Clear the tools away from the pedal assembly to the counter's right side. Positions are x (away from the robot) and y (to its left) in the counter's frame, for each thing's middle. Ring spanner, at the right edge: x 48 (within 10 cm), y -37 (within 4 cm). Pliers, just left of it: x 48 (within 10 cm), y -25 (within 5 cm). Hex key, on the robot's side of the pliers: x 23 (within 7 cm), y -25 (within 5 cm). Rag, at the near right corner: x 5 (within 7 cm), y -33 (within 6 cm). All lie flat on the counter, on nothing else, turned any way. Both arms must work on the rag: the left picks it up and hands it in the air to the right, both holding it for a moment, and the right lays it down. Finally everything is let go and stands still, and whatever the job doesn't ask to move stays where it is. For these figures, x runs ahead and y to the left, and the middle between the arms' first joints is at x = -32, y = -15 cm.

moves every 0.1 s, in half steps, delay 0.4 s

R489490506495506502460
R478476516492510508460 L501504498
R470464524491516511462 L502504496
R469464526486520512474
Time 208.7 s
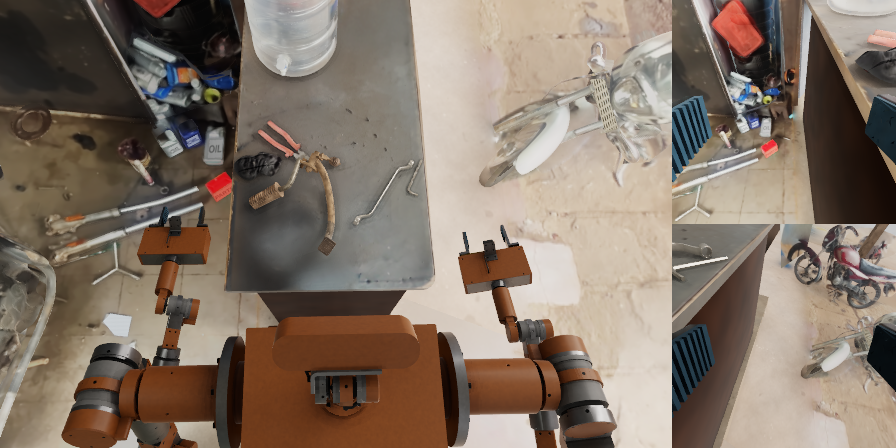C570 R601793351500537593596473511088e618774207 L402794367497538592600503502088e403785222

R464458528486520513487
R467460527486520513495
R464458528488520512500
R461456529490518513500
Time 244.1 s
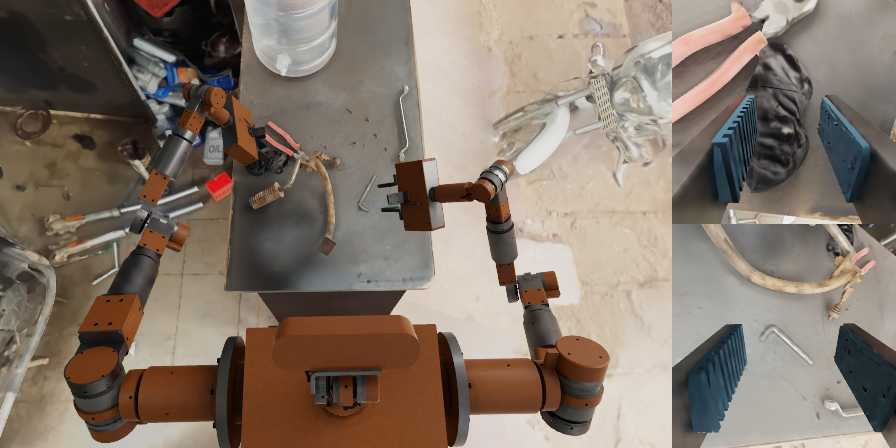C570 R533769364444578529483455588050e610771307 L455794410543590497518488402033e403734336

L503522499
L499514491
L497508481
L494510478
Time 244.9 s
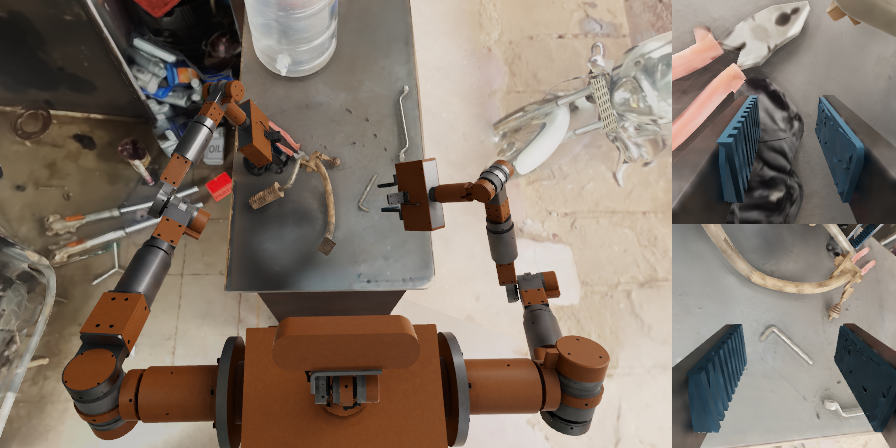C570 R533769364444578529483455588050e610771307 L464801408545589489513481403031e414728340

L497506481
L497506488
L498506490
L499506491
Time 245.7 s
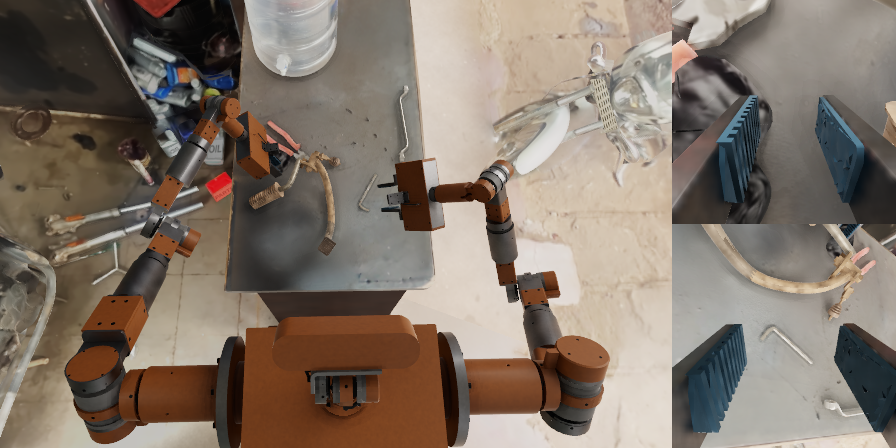C570 R533769364444578529483455588050e610771307 L463803401545589489513481403031e407740334

L499504497
hold
hold
hold
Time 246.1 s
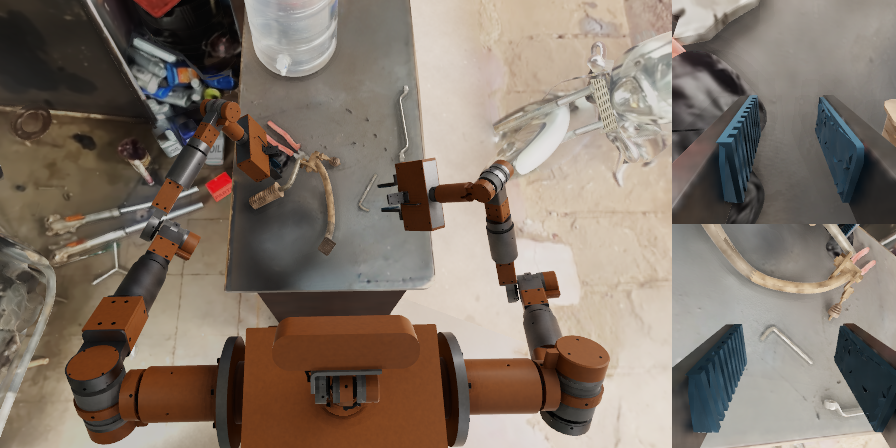C570 R533769364444578529483455588050e610771307 L462804400545589489513481403031e406741333

L493480501500500500539
L488458503500500500539
L476456509509508499529
L467460512515518500517
L460476511515520500500
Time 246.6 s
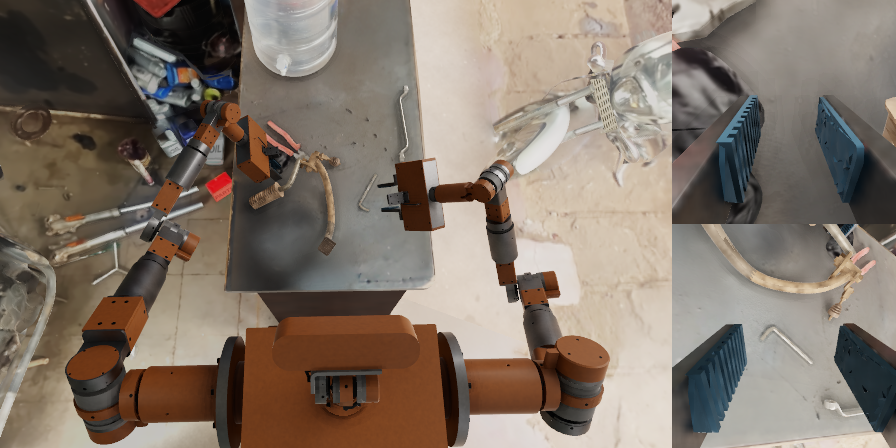C570 R533769364444578529483455588050e610771307 L462804399544589489513481403036e405742333

L463488510515518500500
L469494506511514500500
L476498505506510501500
L481498505506506501500
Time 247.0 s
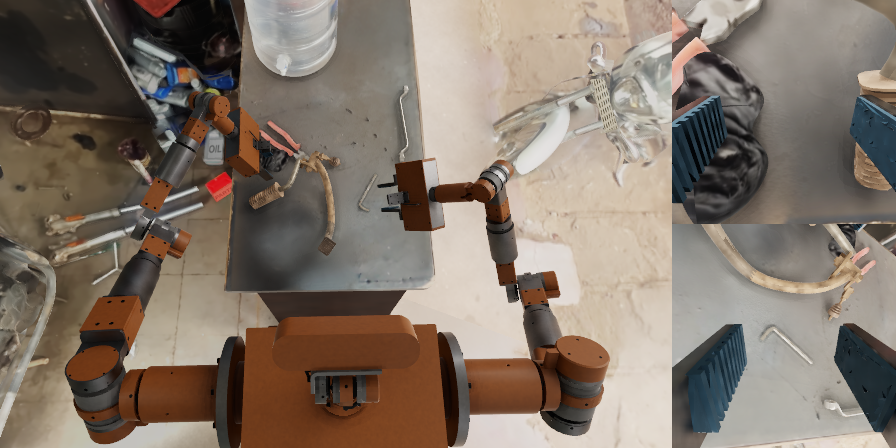C570 R533769364444578529483455588050e610771307 L456796401544590491505488401070e401740333

L485498504504504500500
L485498504504504500500
L488500502
L490500502502504501500
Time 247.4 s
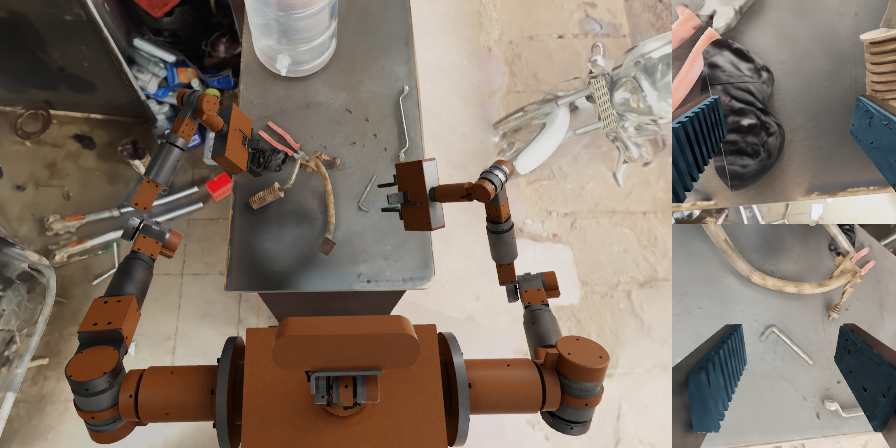C570 R533769364444578529483455588050e610771307 L450794402543590494495496400070e396740333

L490498502502506501500
L490500502503504499500
L492500503
L496500500
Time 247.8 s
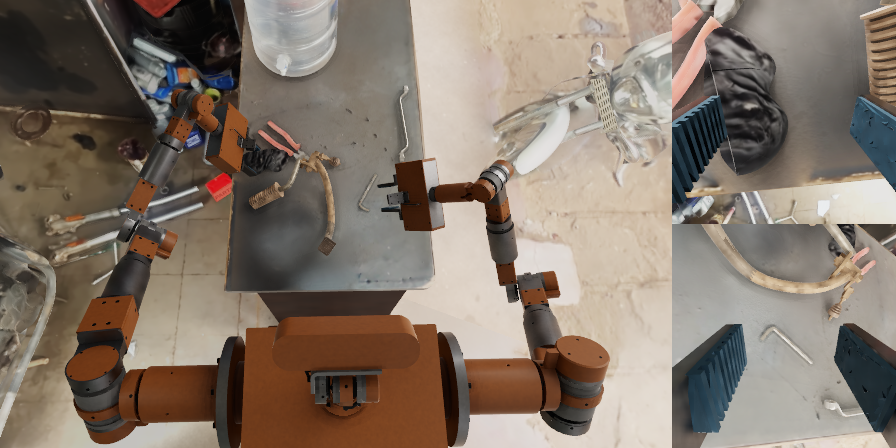C570 R533769364444578529483455588050e610771307 L447794403542590495492498400070e394740332

hold
hold
hold
L520502515497490501470
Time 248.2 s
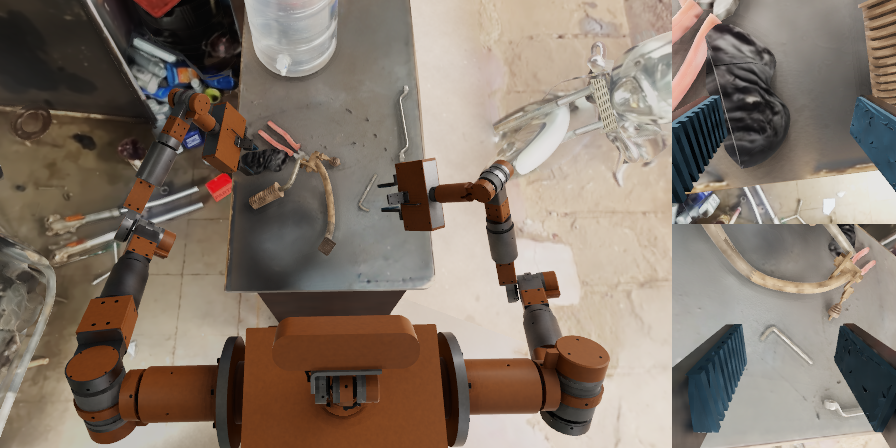C570 R533769364444578529483455588050e610771307 L446794403542590495489500401070e393739333

L541502531492480499470
L551500537489474495480
L553500538489470495492
L541518526491478496500
L531534518494486498500
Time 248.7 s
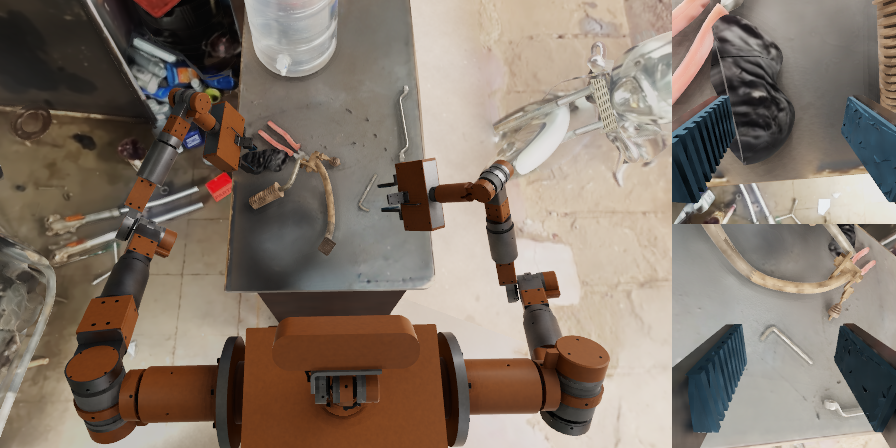C570 R533769364444578529483455588050e610771307 L447795405542591496495497400054e395738333

L518534508498494499500
L504528500
L500518489498500499500
L502506481496500500500
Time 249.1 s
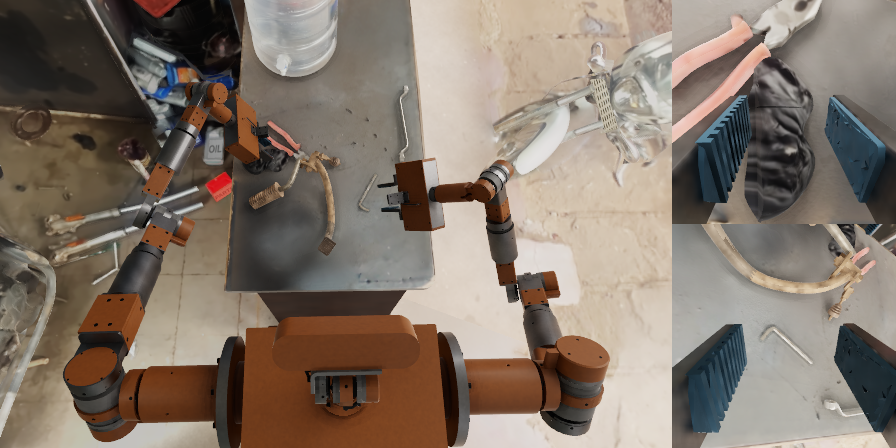C570 R533769364444578529483455588050e610771307 L457797413546589498514490401041e405733338

L502504481492500499500
L502502481492500499500
L502500481492500499500
L502500481492498499500
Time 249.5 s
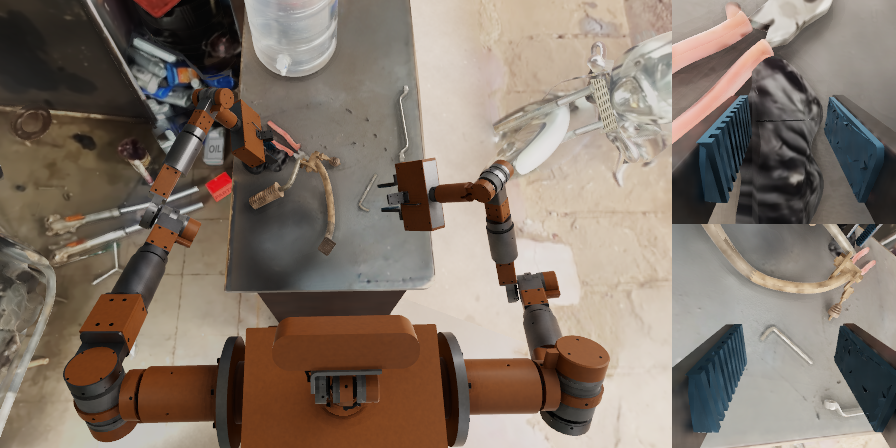C570 R533769364444578529483455588050e610771307 L459802412546589498515489402041e408733338

L500502480494500499500
L500504480494500499500
L501506483
L502508486496500498500
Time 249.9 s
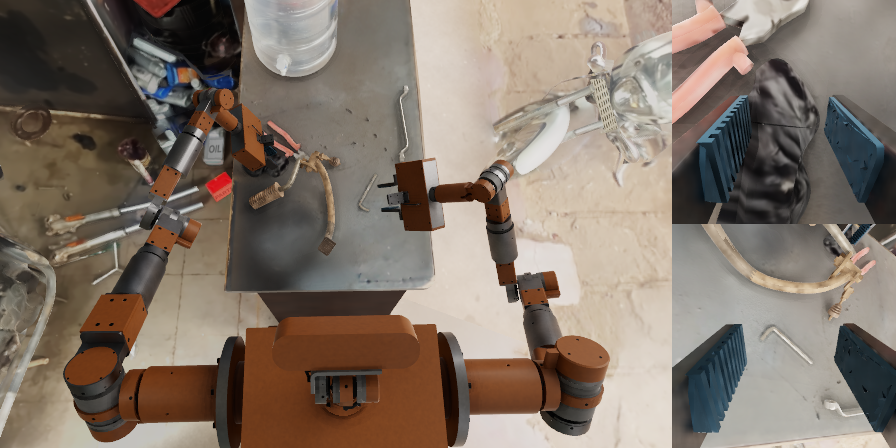C570 R533769364444578529483455588050e610771307 L460803408547588492515483403041e408734337

L500506489
L500504496
hold
hold
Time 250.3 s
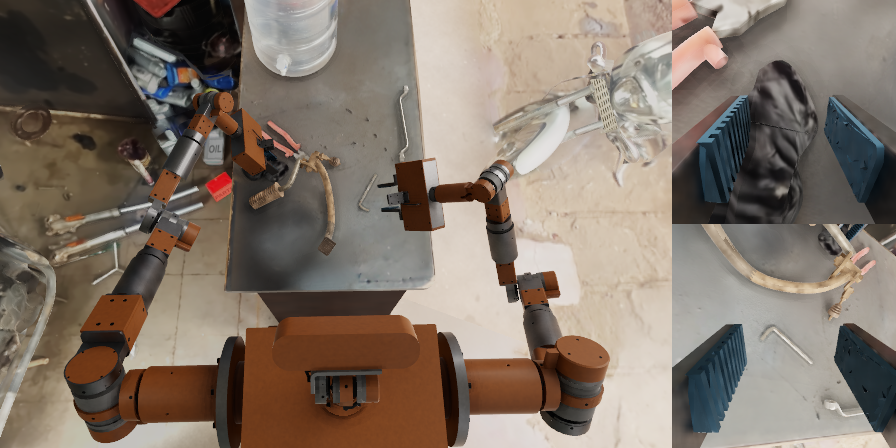C570 R533769364444578529483455588050e610771307 L460803404548587489515479403041e407736336

L500484500
L500468500
L491460501
L483456499
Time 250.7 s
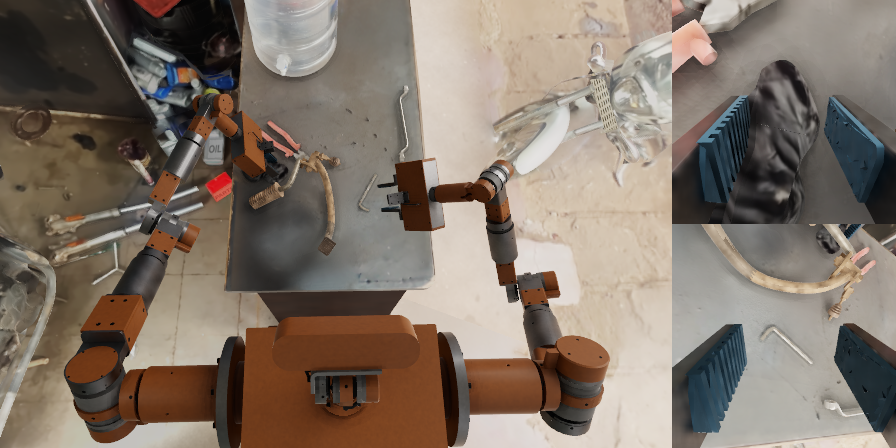C570 R533769364444578529483455588050e610771307 L460804403548587488515478404041e407737336

L488474502
L497496501
hold
hold
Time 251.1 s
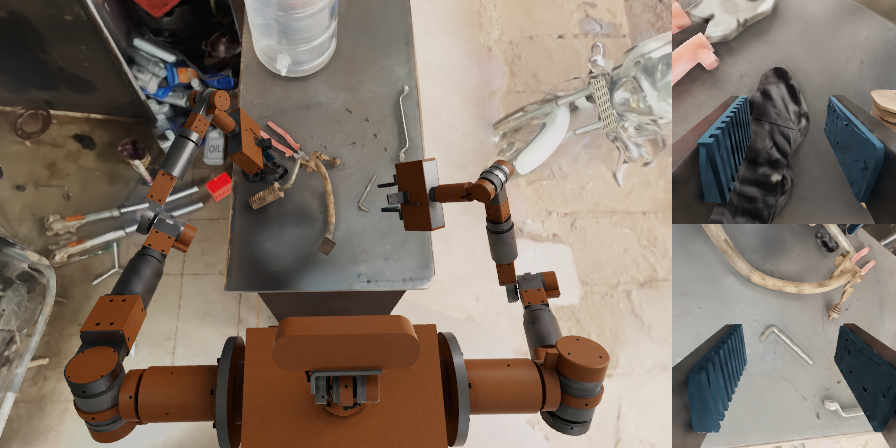C570 R533769364444578529483455588050e610771307 L459798402548587487515478404041e405737336

L483498504508506501529
L465496505515514504529
L475498502510510502519
L480498502510508502507
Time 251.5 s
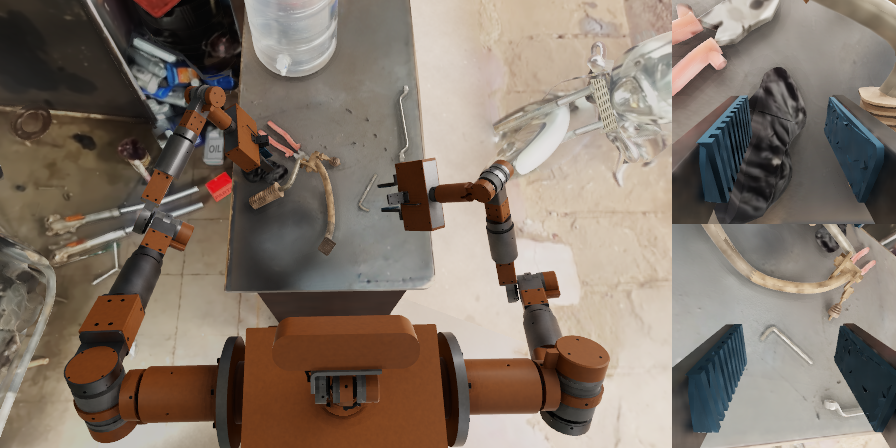C570 R533769364444578529483455588050e610771307 L458795403548587488515478404041e403736336

L477498503514512504500
L480498502512512503500
L482500501510508502500
L484500502508506501500
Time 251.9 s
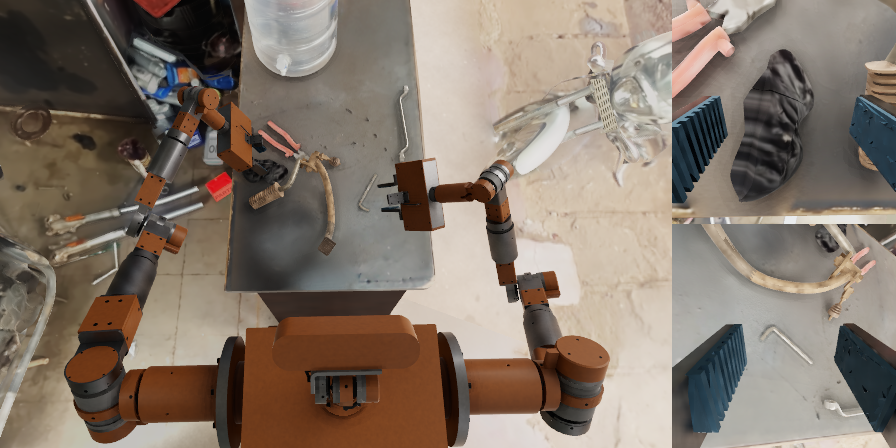C570 R533769364444578529483455588050e610771307 L453794403546588492509486401069e399738334

L487500501506504501500
L488498502504504502500
L489500500504504502500
L491498501506504501500
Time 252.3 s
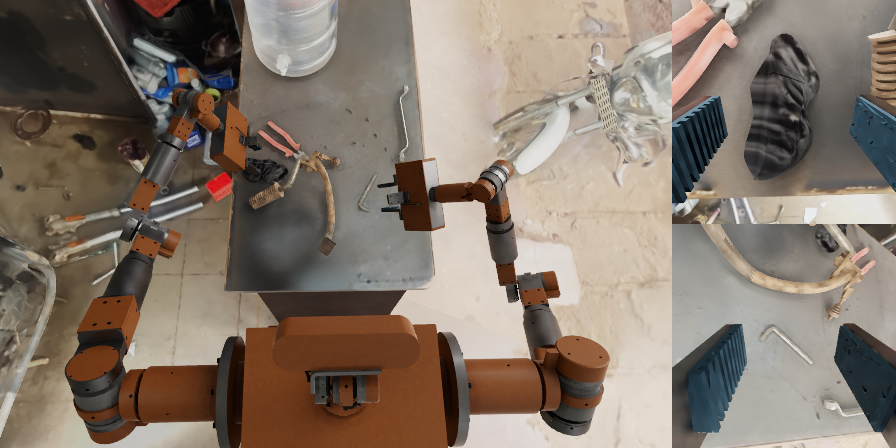C570 R533769364444578529483455588050e610771307 L449794404544590495501494400069e396740333

L490498502506504501500
L493502501
hold
hold
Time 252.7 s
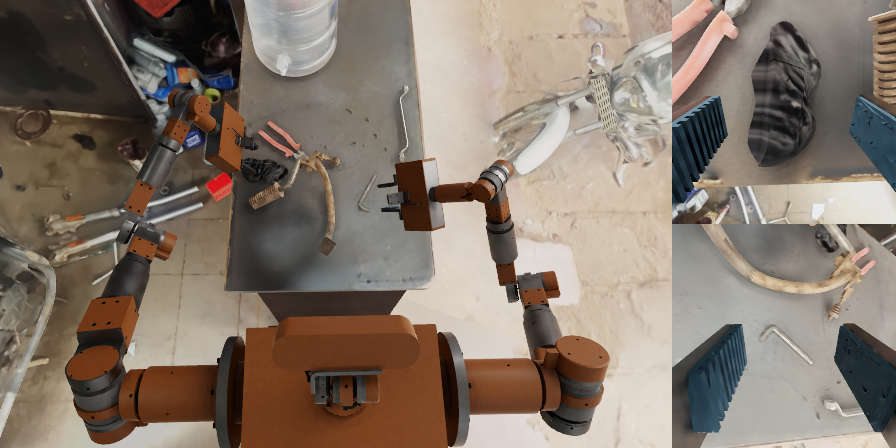C570 R533769364444578529483455588050e610771307 L446794404543590497498498400069e393741332

hold
hold
L500504500500500500510
L500508500500500500510
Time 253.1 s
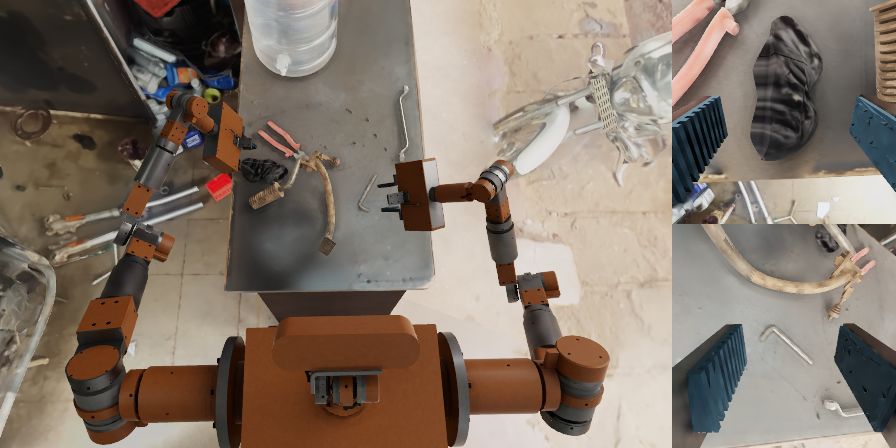C570 R533769364444578529483455588050e610771307 L445794404543590499497500400069e392741331

L498510499
L498510499
L500510500
L500510500
L500512500
L498512499
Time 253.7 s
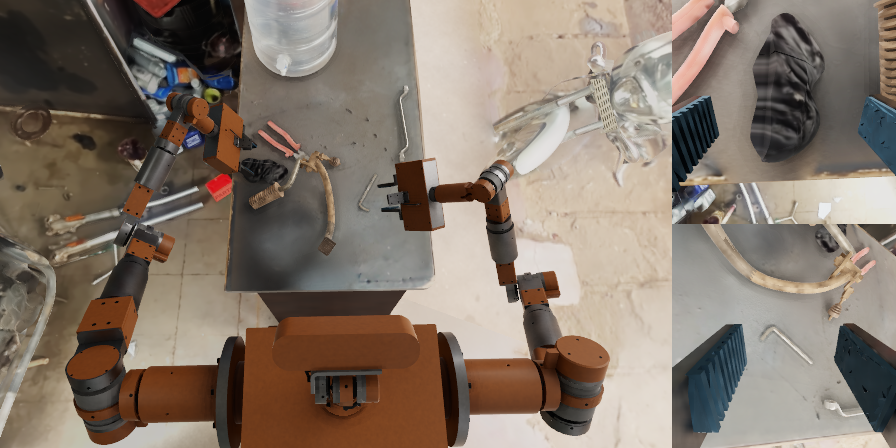C570 R533769364444578529483455588050e610771307 L445795404543590499497500400079e392742331

L498510499
L498510499
L500510500
L500512500
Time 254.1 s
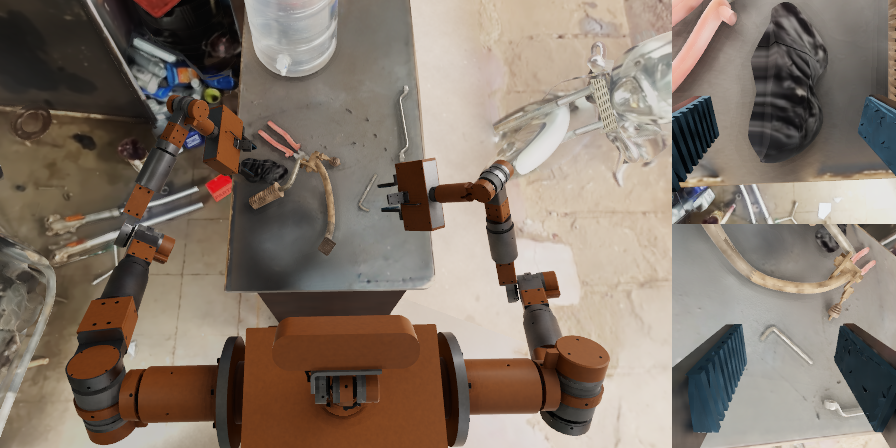C570 R533769364444578529483455588050e610771307 L444797404543590499497500400079e392742330

L500510500
L501510498
L500510500
L498510499
